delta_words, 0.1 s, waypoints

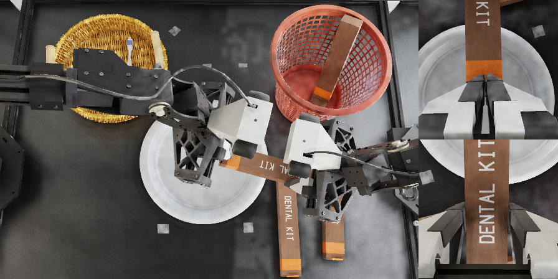R 147 669 136, -46 88 13, 24 -1 97, 34. L 37 632 162, 44 89 -12, -26 0 -97, 0. Camera 803, 1 96 28, 100 -1 0

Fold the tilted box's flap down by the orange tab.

R right 0 tipright 1 close 34 L left 23 down 3 away 5 ccw 1
